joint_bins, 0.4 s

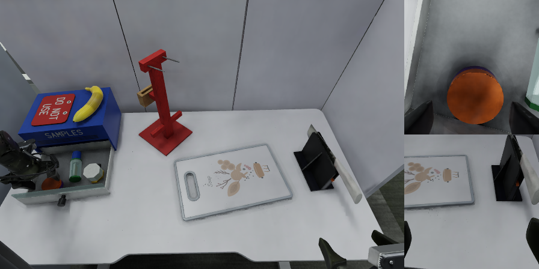R joints 4 0 -28 1 65 -6, 102 -293 225, 85 8 -53, 12 -99 5, 100. L joints 35 111 -73 -3 53 13, 318 506 59, 6 3 -100, 39 -92 0, 67. Camera -11 -10 699, 63 2 -78, 1 -100 -2

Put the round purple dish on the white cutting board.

128 128 128 128 128 128 255 128 133 132 128 119 129 172
